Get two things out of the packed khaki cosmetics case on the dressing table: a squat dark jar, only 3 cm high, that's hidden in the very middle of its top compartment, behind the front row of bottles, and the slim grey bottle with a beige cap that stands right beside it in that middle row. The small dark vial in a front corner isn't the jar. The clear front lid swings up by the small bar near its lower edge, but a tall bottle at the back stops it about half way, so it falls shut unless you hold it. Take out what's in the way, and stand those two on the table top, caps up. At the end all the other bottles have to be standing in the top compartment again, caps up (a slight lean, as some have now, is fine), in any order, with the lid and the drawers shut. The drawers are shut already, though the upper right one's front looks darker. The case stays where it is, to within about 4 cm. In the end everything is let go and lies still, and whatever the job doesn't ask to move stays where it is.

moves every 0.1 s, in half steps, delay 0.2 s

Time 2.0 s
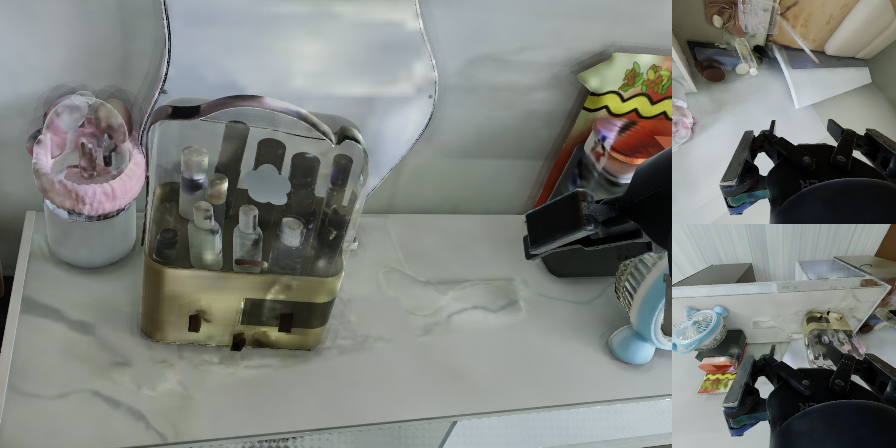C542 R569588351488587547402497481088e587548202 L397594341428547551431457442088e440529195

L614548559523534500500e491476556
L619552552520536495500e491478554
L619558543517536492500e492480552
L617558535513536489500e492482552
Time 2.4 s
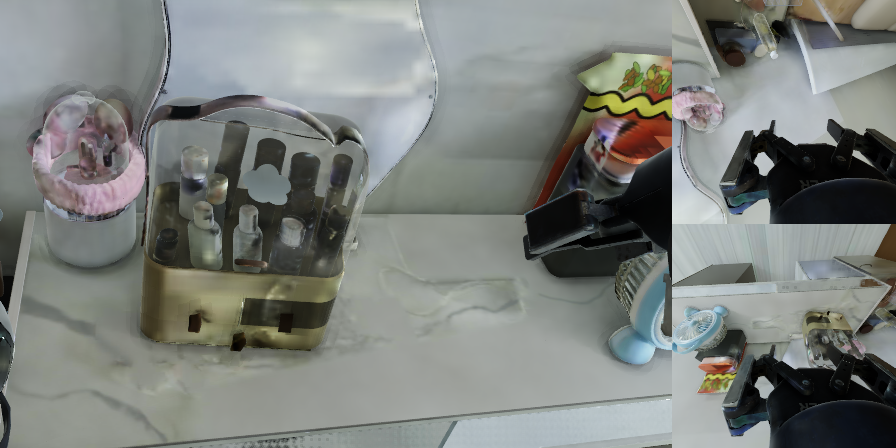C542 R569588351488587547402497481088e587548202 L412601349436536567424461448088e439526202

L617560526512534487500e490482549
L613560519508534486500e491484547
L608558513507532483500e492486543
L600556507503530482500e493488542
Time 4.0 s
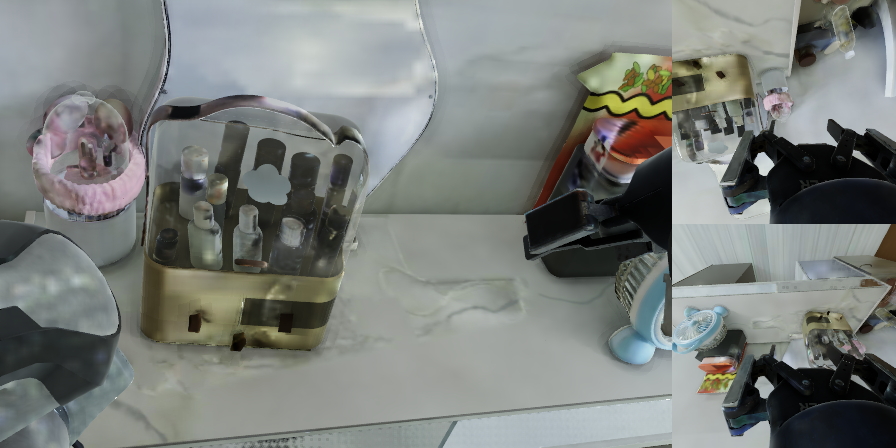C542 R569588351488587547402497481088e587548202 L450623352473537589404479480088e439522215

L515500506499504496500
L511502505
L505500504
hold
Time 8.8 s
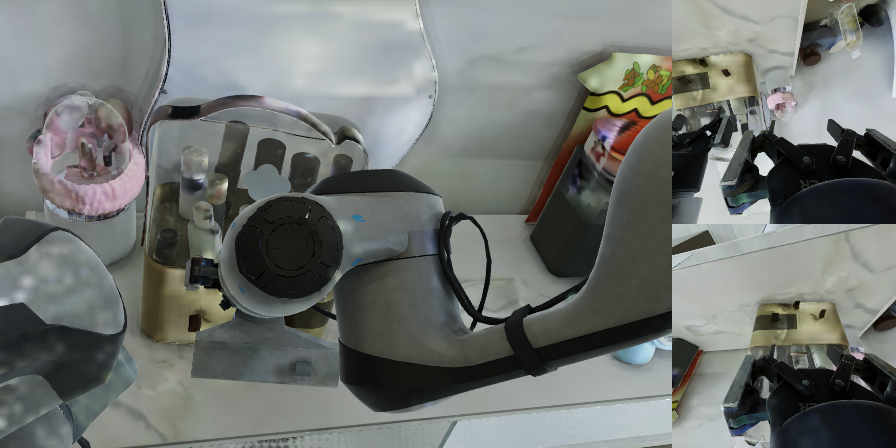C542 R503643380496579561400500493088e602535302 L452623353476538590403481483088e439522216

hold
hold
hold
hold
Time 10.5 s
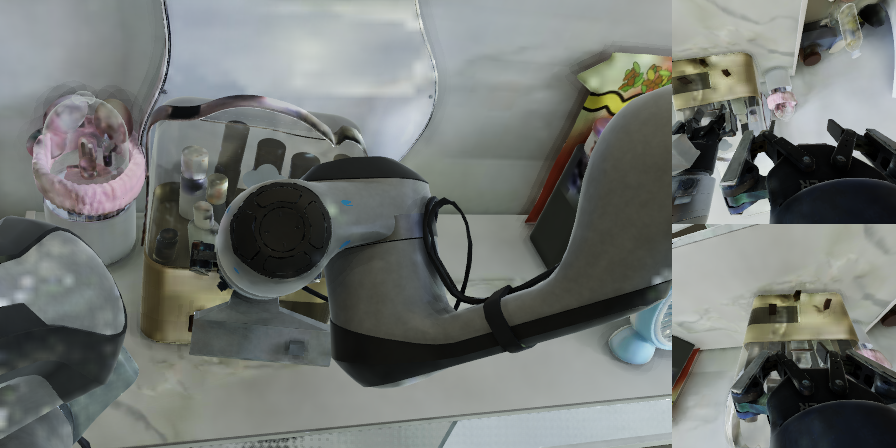C542 R502645388497578562400500495058e598536306 L452623353476538590403481483088e439522216

hold
hold
hold
hold
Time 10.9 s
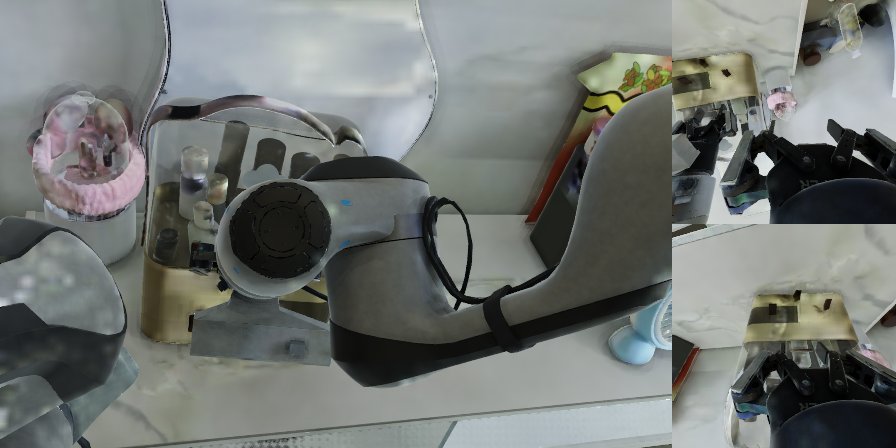C542 R502645388497578562400500494058e598536306 L452623353476538590403481483088e439522216

hold
R499502498498500501492
R499502498498500501492
R499502498498500501493
hold
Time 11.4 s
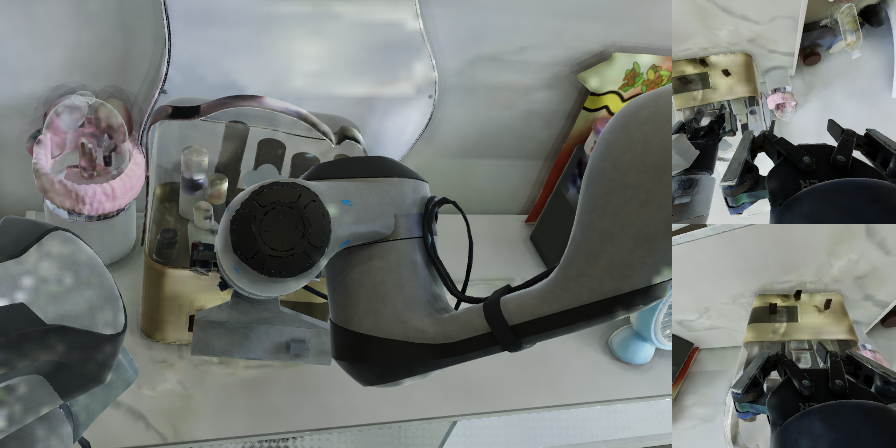C542 R502645388497578562400501494054e598537306 L452623353476538589403481483088e439522216

hold
hold
hold
hold
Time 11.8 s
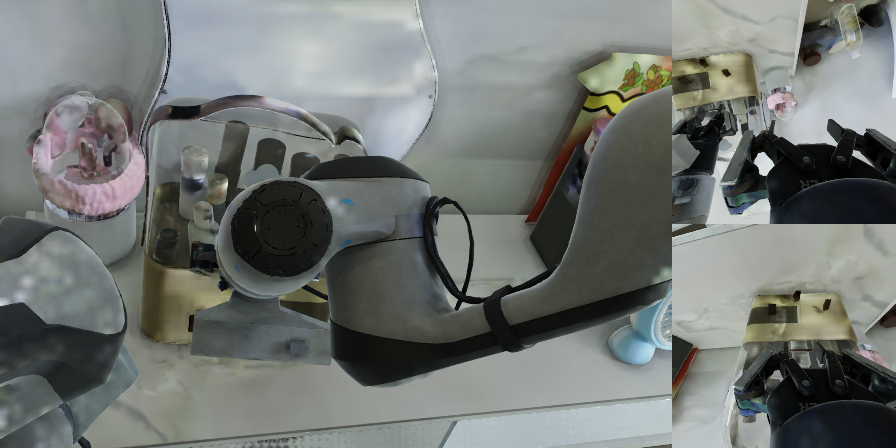C542 R502645388496579562400500493051e599537306 L452623353476538589403481483088e439522216

hold
hold
R502500499500500500493
R502500499500500500493
R502500499500500500493
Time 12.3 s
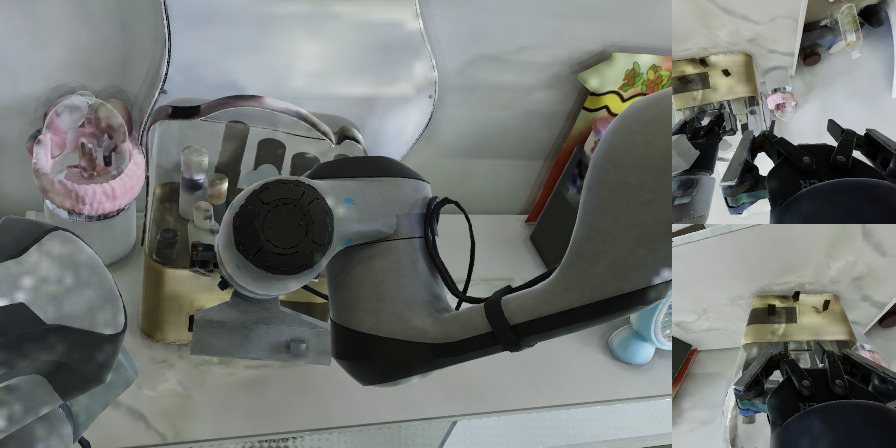C542 R502645388496579561400500493050e599537307 L452623353476538589403481483088e439522216

hold
hold
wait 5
R502500499500500500460
R501500498500500500460
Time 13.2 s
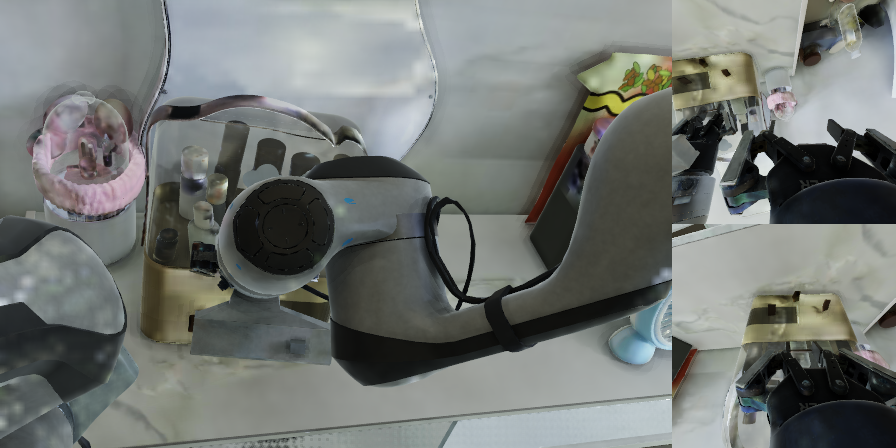C542 R502645388496579561400500493043e599537307 L452623353476538589403481483088e439522216

R501500498500500500460
R501500498501500498460
R501500498501500498460
hold
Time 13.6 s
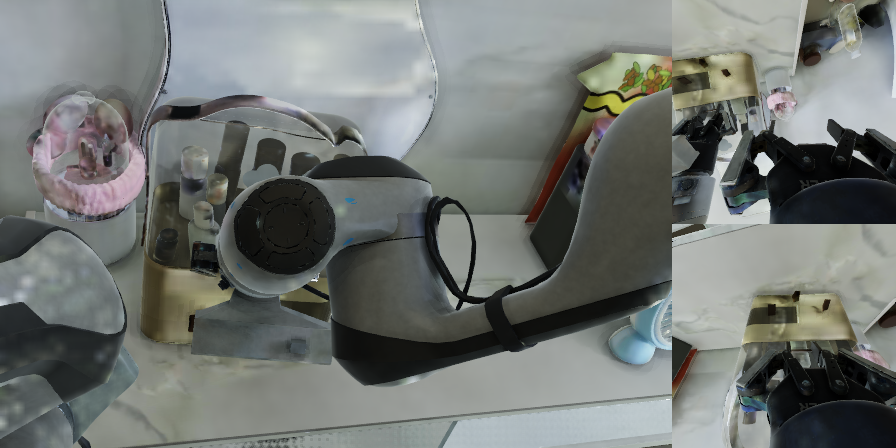C542 R502645388495579561400499493041e599537307 L452623353476538589403481483088e439522216

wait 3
R501498496498500499490
R502496494494500498490
R501492490488500499490
R502488486482500499490
R502482484473502499490
R501478482468502497490
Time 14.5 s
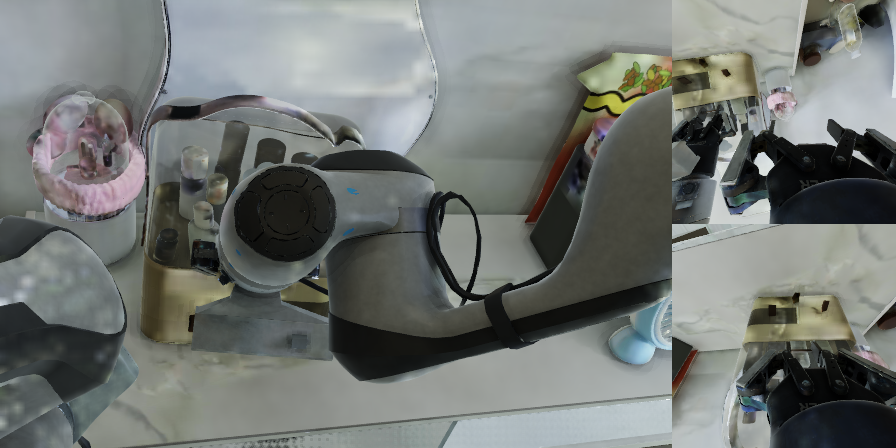C542 R502644387496581558400500493041e600537306 L452623353476538589403481483088e439522216

R501474480461502498490
R501470480459502499490
R501466480454502500490
R501464482451502499490
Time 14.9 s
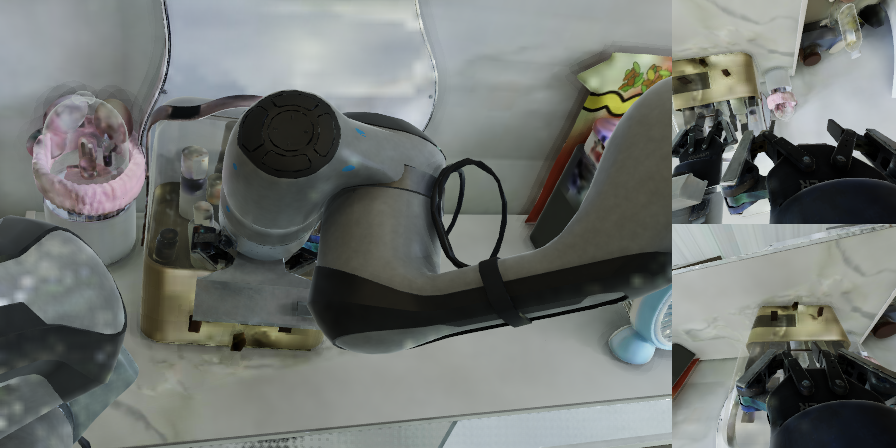C542 R502640384498590544400501493041e602538306 L452623353476538589403481483088e439522216

R500460484447502498490
R501460488445504497490
R501460490445504497490
R500460494445504497490
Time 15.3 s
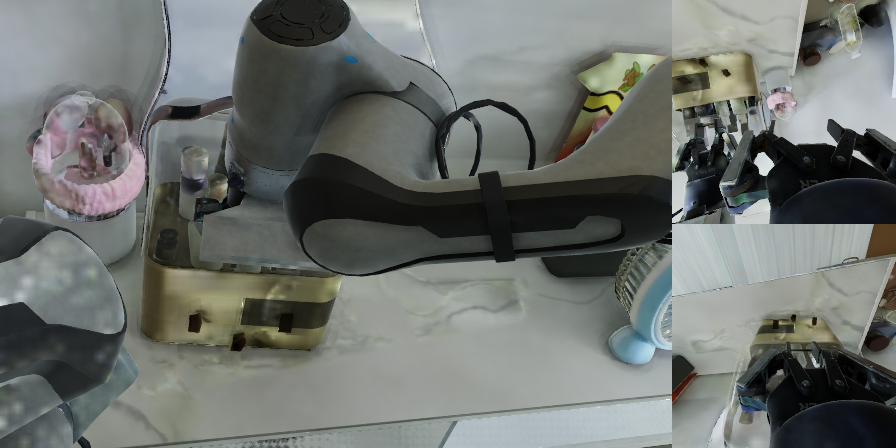C542 R503634380499598520400501492041e604541309 L452623353476538589403481482088e439522216

R501462498447504496490 L509502505504500499460
R499464502449506496490 L518506509509502498460
R499468504452506495490 L542512520522502496460
R498470506454506495490 L565520528532504490469e502490590
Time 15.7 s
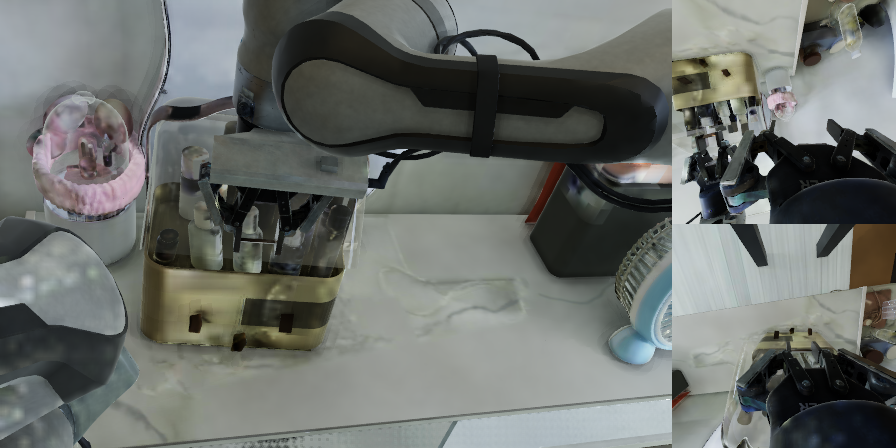C542 R503626379500600493400500491041e601546316 L452623353476537590403480483079e439522217

R498474508460506495490 L589538537539508488485
R498480508464504494490 L608554544540512484492
R498486508474504495490 L615564550538514482500
R498492508481504495490 L619572558537514479500
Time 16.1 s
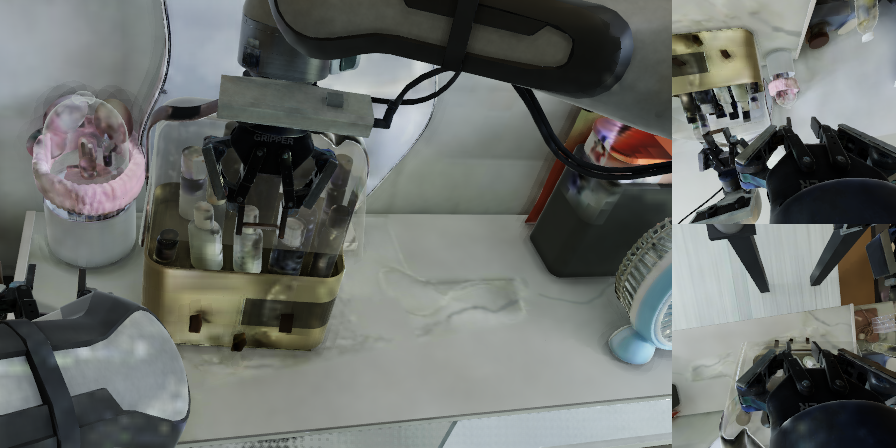C542 R503621379501596472400499492041e595550323 L459620355476519595404483479039e440522223

R498498506489504495490 L622576569536512477500
R498500506493504496490 L623580573536510475500
R498502506497504495490 L613586587532510476500
R498502506497504495490 L599586598529508477500
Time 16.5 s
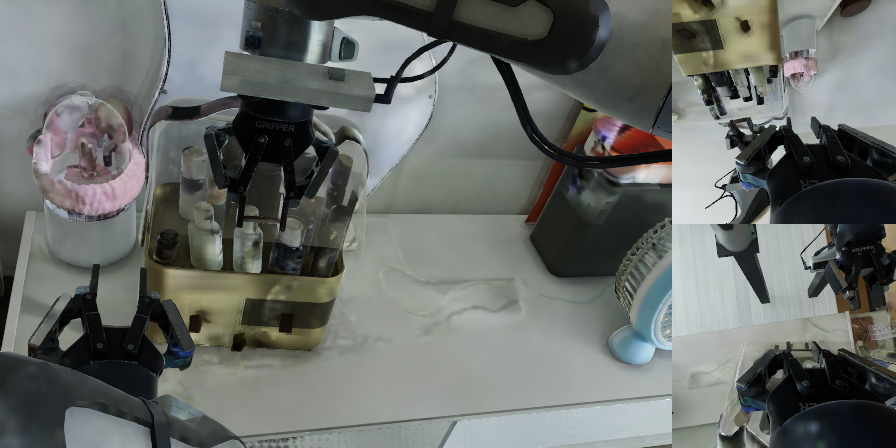C542 R503619379501593463400498492041e592553326 L473621360483495598402491483039e438524250

R498502506499504496490 L570578607520506481500e494642695
R498502506499504496490 L551560609517504484500e489620644
R498502506501504496490 L531544590510502488500
R498502506501504496490 L520528570506502493500
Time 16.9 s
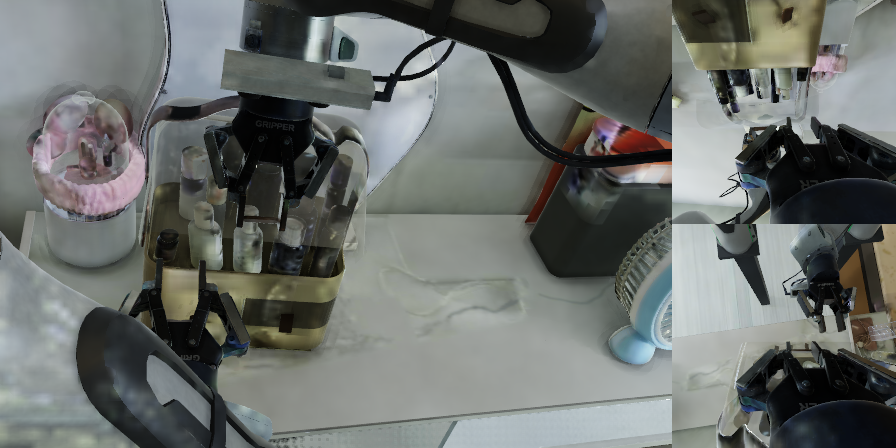C542 R503619379501592462400498492041e591554327 L484629372486482597401501486039e437538281

R498502506503504497490 L520520541503504497500
R498502506503504497490 L523518521503506497500
R498502506503504497490 L526522509501508498500
R498502506 L525526507501508498500
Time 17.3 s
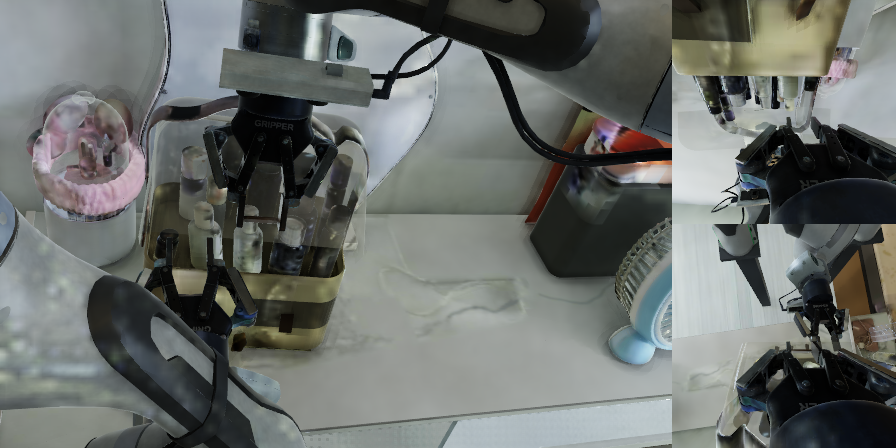C542 R503619379502592461400499492041e590554327 L484630382483479596401504484039e435545289

R498502506 L525526507501508498500
R498500508 L525526507501508498500
R498500508 L519528507
R498498508 L510524507
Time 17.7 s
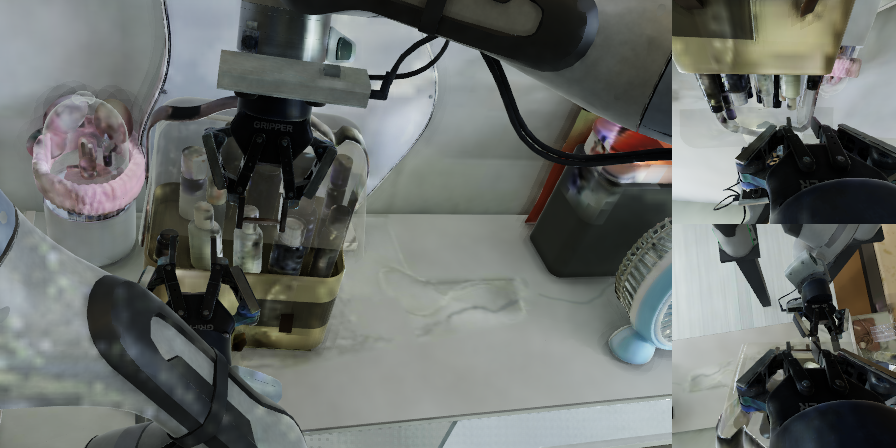C542 R503620379503592461400500492041e590554327 L486630382485479597401504485039e435545290

R498498508 L505516505
R498498508 L503504503
R498498508 L502494499
R498498508 L503488497
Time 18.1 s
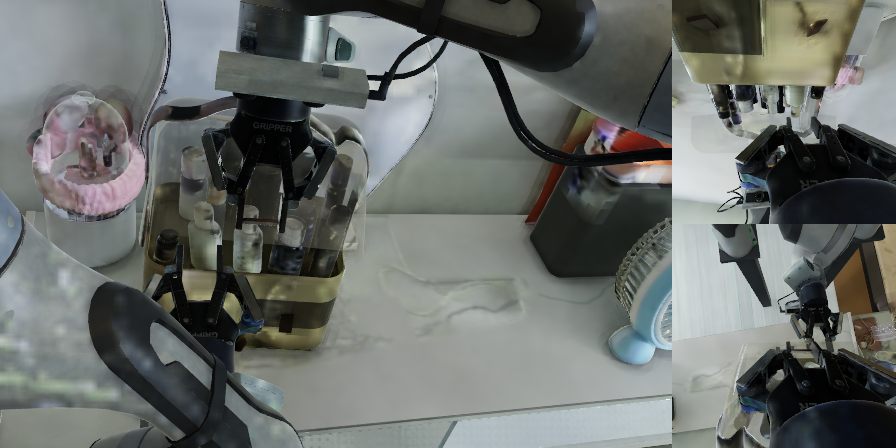C542 R503620379503592461400501493041e590554328 L487634383486480597401505487039e435548292

R498498508 L502488494
R498498508 L500492494
R498498508 L499494496
R498498508 L497496497
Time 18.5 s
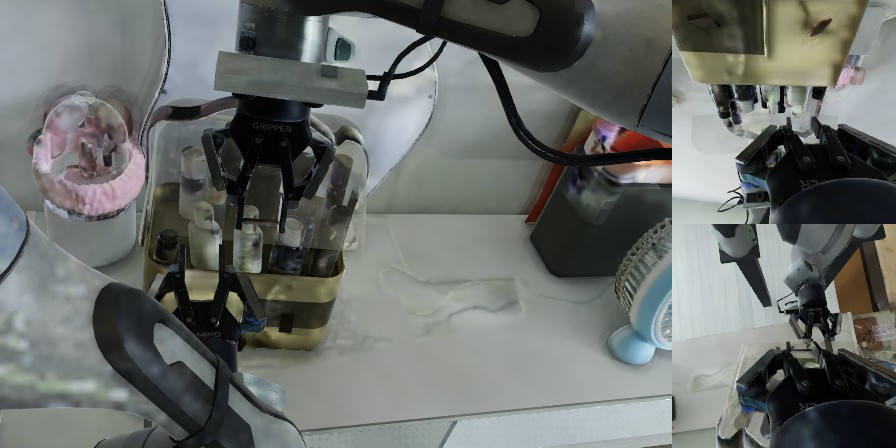C542 R503620379503592461400501493041e590554328 L488634383486479597401505487039e435549293

R500498508 L497496497
R500498508 L497496497
R498498508 L497496497
R498498508 L498496508
R498498508 L500496516499498502500
R500498508 L502496536
R498498508 L505496555500496500500
R500496508 L507500564
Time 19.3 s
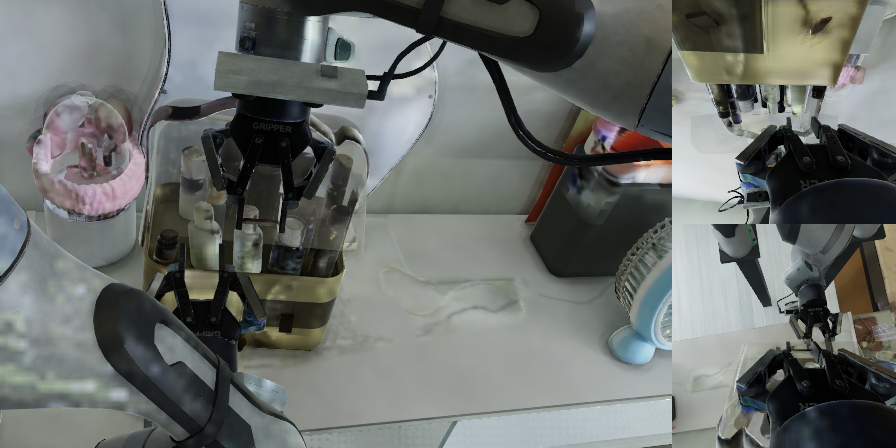C542 R503620379504592461400501493041e590554328 L487634384486479597401505487039e435549293

R500498508 L508506567
R498496508 L507514564
R500496508 L504520559
R500498508 L504524553
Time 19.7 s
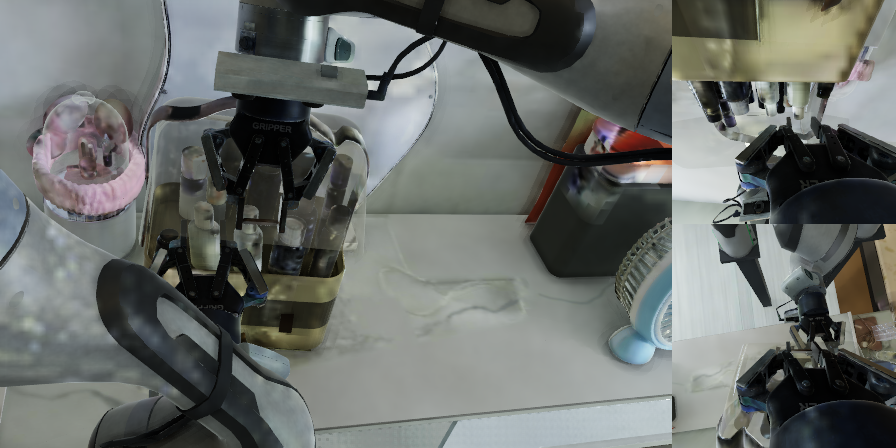C542 R503620379504592461400501493041e590554328 L487630391484477596401505485039e435549293

R498498508 L505526549
R500496508 L503524534
R498496508 L502520523
R500498508 L502520515
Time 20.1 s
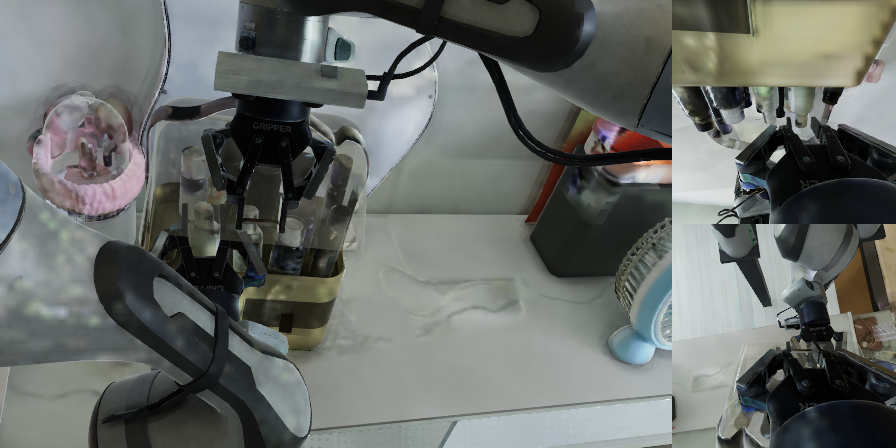C542 R503620379504592461400501493041e590554328 L486630396484477596401505485039e435550294

R500498508 L505518512
R498496508 L505518512
R500496508 L505518512
R500498508 L505518512
R500498508 L505518512
R498496508 L503516511496500499461
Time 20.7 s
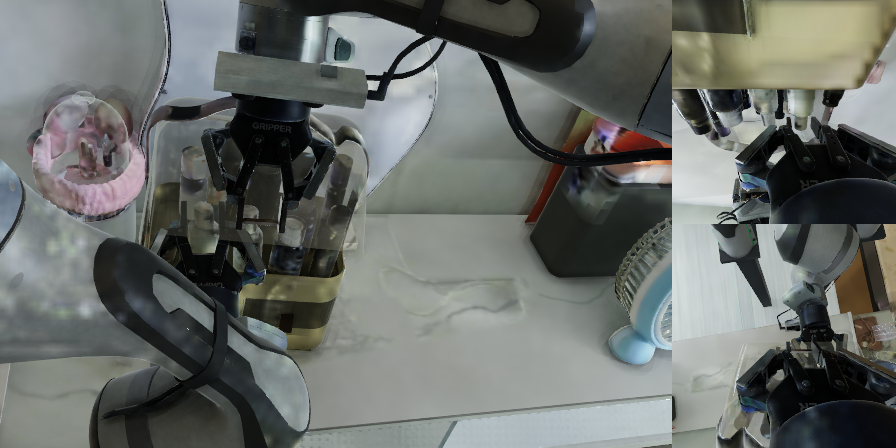C542 R503620379504592461400501493041e590554328 L486631397484477596401505485039e434551295

R500498508 L501514511496500499461
R500496508 L499510510498498499462
R500496508 L498506506498498499477
R500496508 L499506502498500499477
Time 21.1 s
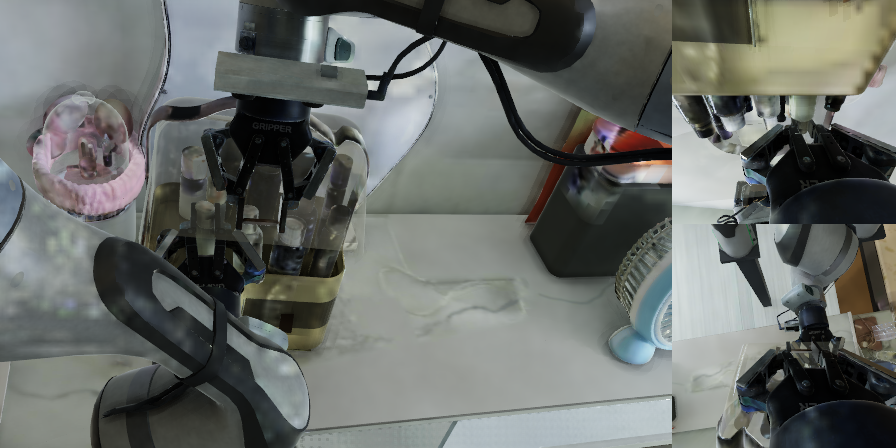C542 R503620379504592461400501493041e590554328 L486632398485478596401505485023e434552295

R500496508 L501506498498500499477
R500496508 L501506496
R500496508 L501506496
R500496508 L501506496
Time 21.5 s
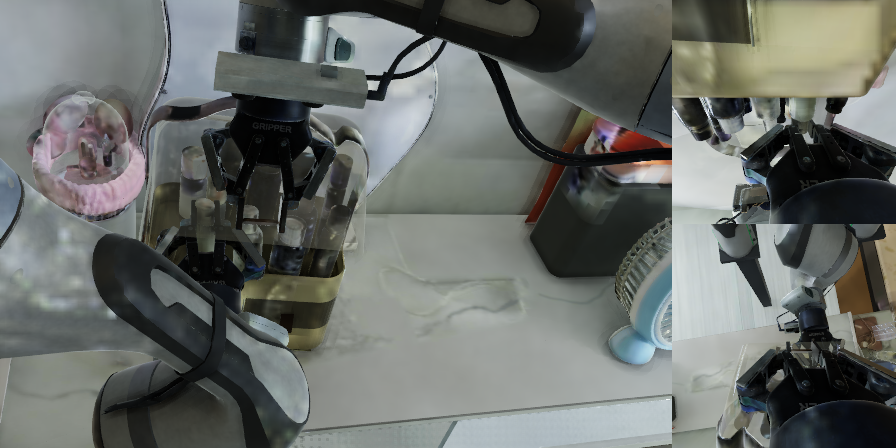C542 R503620379504592461400501493041e590554328 L486632399484478596401505485022e434552296

R500496508 L501506496
R500496508 L502500494
R500496508 L500494492
R500496508 L501480490
R500496508 L500466485
R498496508 L498460483
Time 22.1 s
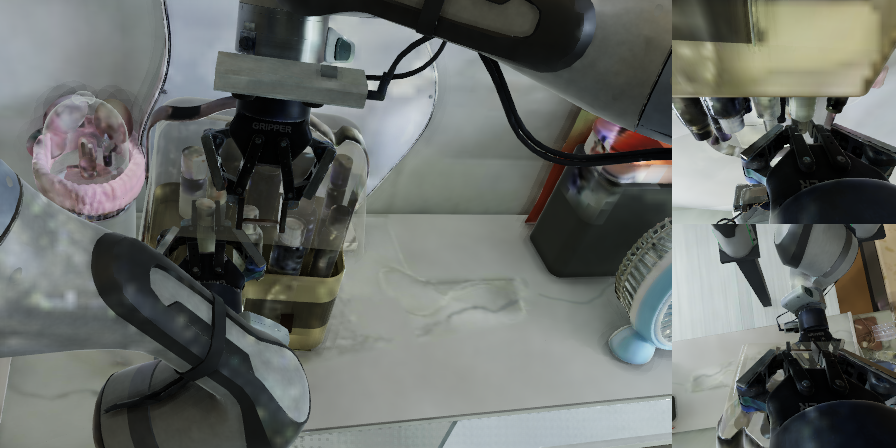C542 R503620379504592461400501493041e590554328 L486632399484479596401505485022e433552296

R498496508 L495454482
R500496508 L490456483
R500496508 L488458484
R500496508 L486458484
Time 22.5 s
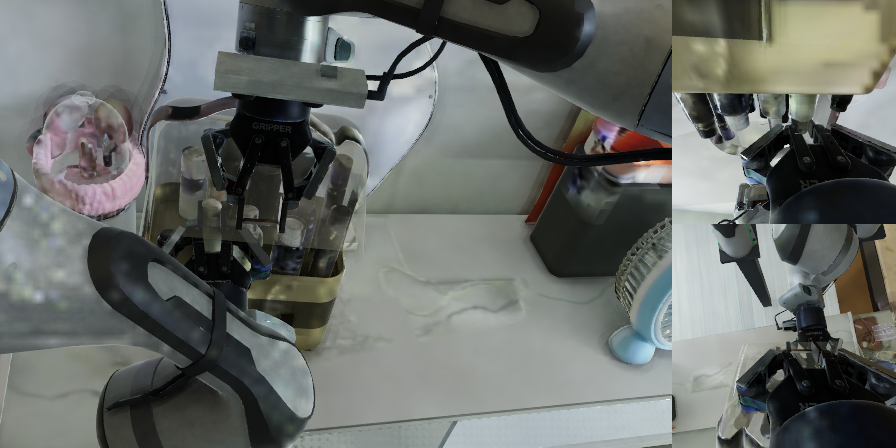C542 R503620379504592461400501493041e590554328 L488632399485481597401505486022e433552296

R500496508 L486458484
R498496508 L486458484
R500496508 L484458483
R500496508 L485460486
R500496508 L488460490
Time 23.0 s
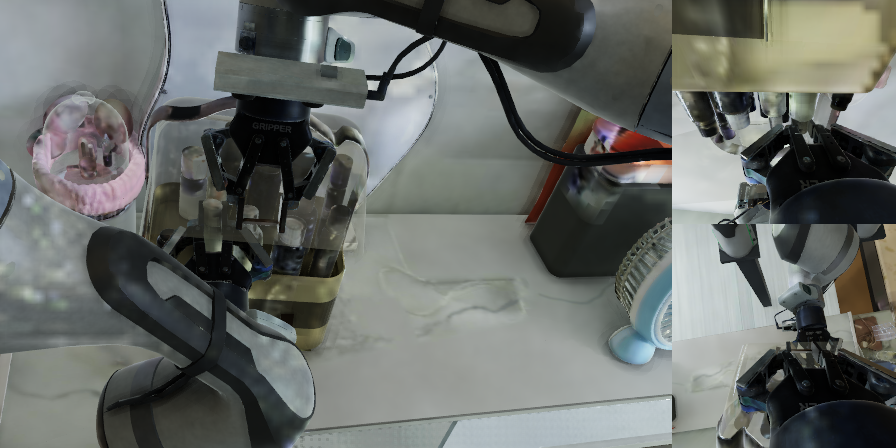C542 R503620379504592461400501493041e590554328 L488632399485481597401505486022e432551295

R500496508 L493464496
R500496508 L498476499
R500496508 L499488502
R500496508
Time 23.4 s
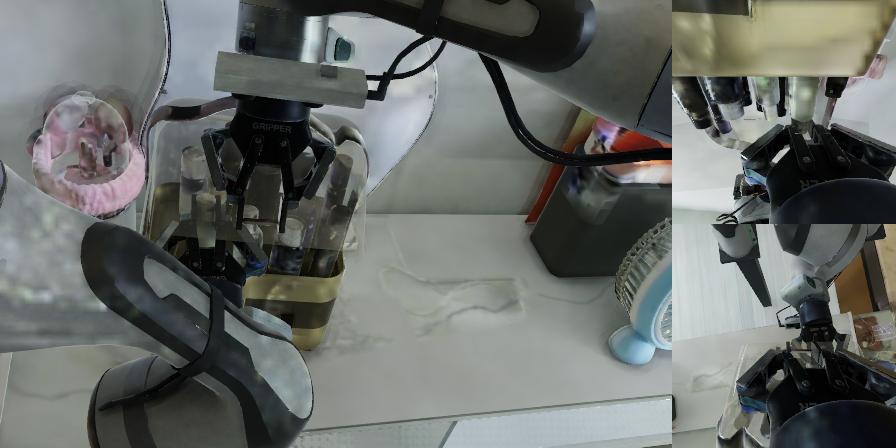C542 R503620379504592461400501493041e590554328 L486627397484480597401503485022e433548292

R500496508 L501508502
R500496508 L501510502
R500496508 L501508504
R500496508 L503508505
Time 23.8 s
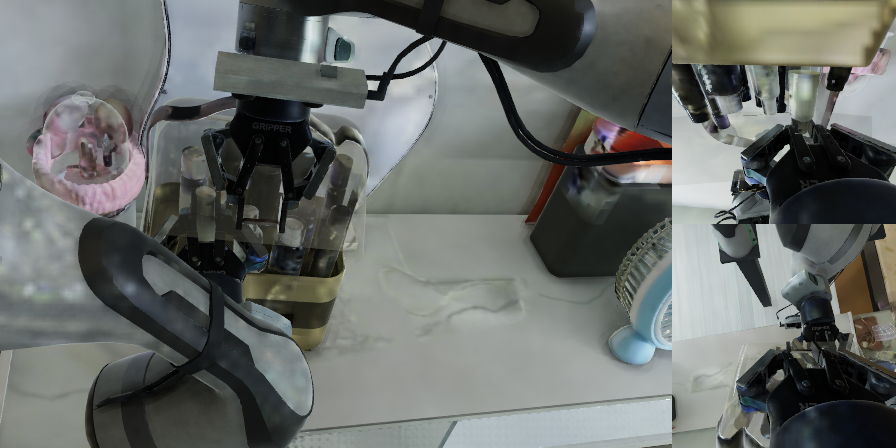C542 R503620379504592461400501493041e590554328 L486625396485479597401504485022e433546291

R500496508 L503508505
R498496508 L503508505
R500496508 L503508505
R500496508 L505506504
R500496508 L505504504
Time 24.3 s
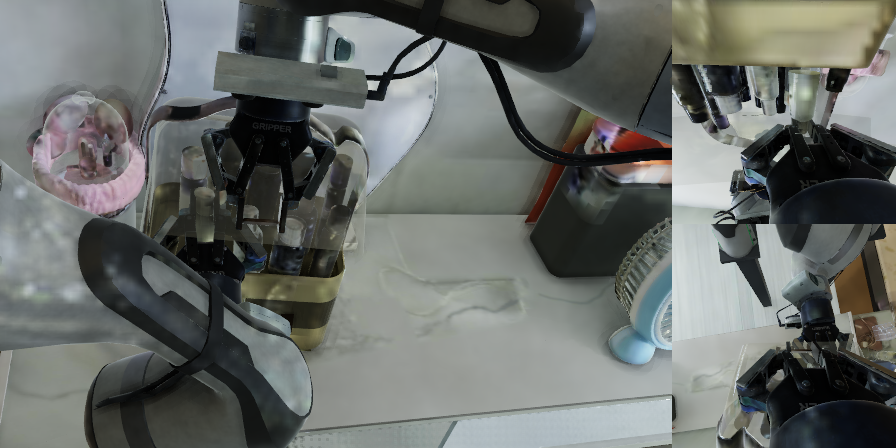C542 R503620379504592461400501493041e590554328 L486626397485479597401505485022e433546291

R498496508 L505502505
R500496508 L502498507
R500496508 L500498506
R500496508 L499498504
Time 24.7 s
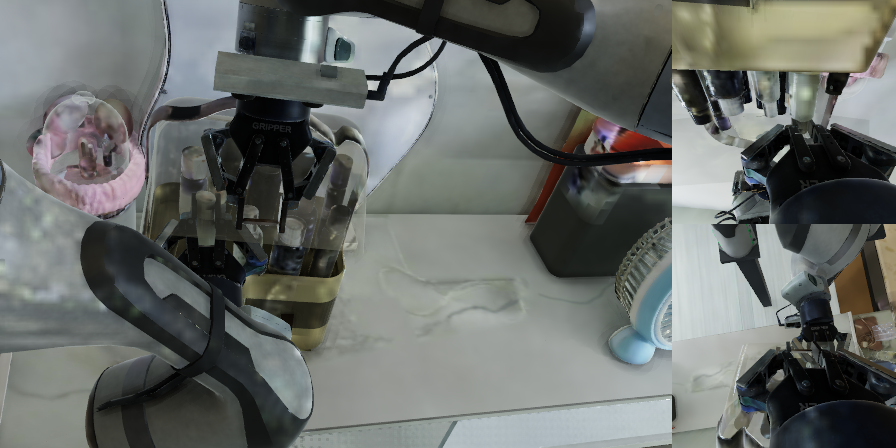C542 R503620379504592461400501493041e590554328 L486627396485480597401505485022e433547292

R500496508
R500496508
R500496508
R500496508
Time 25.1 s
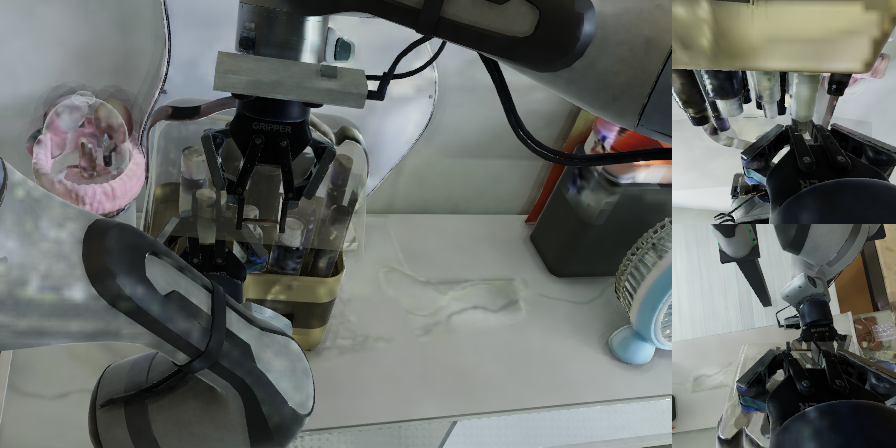C542 R503620379504592461400501493041e590554328 L486627397484480597401505485022e433547292

R500496508 L501494488
R500496508 L504490476
R500496508 L506490448
R500496508 L507492421
R500496508 L510498395
R500496508 L512500381
R500496508 L519508381
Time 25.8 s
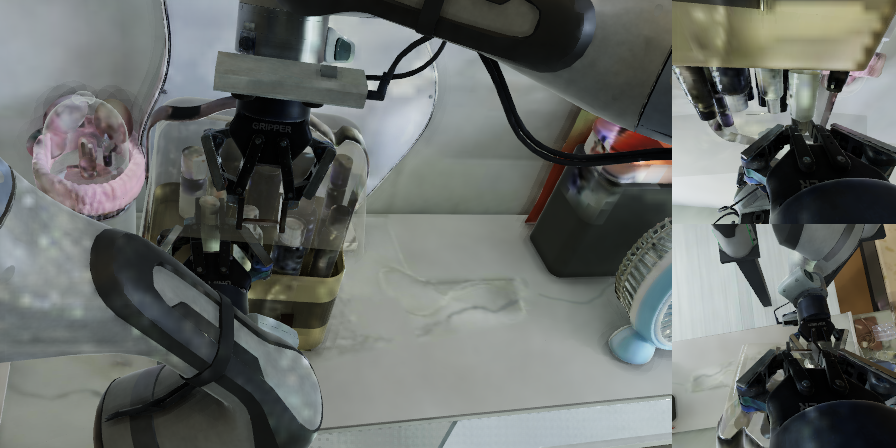C542 R503620379504592461400501493041e590554328 L488627393483479596401506484022e434547292

R500496508 L524520384e512496493
R500496508 L537530413498506501490e513516512
R498496508 L550536441
R500496508 L577554484498506499490
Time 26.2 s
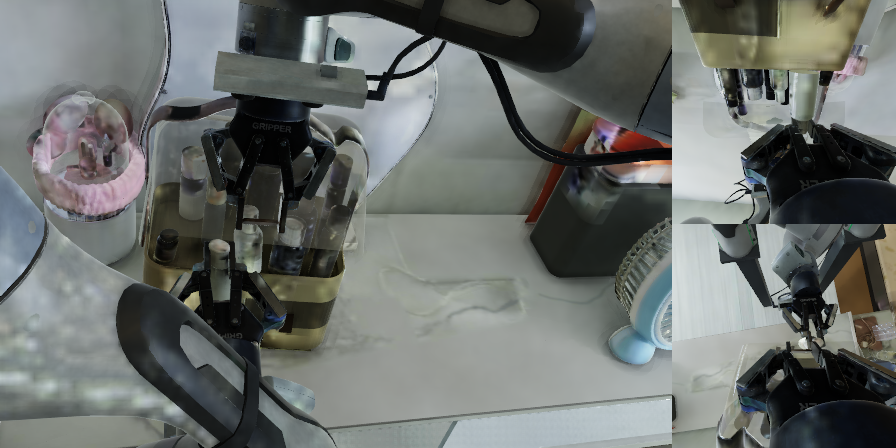C542 R503620379504592461400501493041e590554328 L494629377484479596401505485022e438547291

R500496508 L604566514498508499490
R500496508 L634574539500510500490
R500496508 L651582554501510502490
R500496508 L642588556501510504490
